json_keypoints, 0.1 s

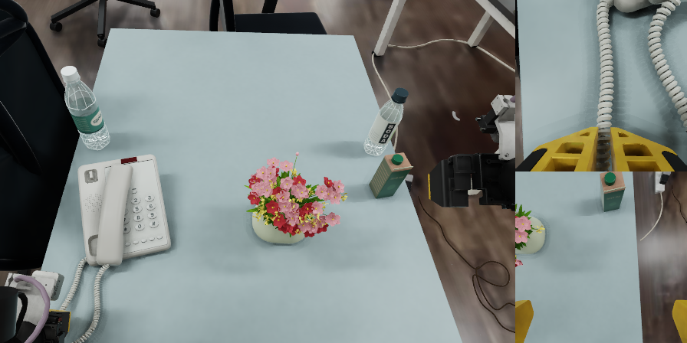R 275 -362 323, 47 -2 -88, -4 -100 0, 94. L 206 283 30, 60 -10 -79, -14 -99 2, 6. Camera 5 -8 737, 59 -10 -81, -6 -100 7
{"right": {"points": [218.6, -359.3, 429.0, 277.4, -304.6, 323.2, 272.7, -418.5, 323.0]}, "left": {"points": [134.4, 294.6, 125.5, 204.5, 269.5, 30.4, 208.2, 295.6, 30.0]}}

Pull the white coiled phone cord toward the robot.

{"right": {"points": [218.6, -359.3, 429.1, 277.5, -304.5, 323.3, 272.8, -418.4, 323.2]}, "left": {"points": [136.1, 295.4, 129.8, 208.7, 273.7, 36.1, 211.6, 293.5, 36.0]}}
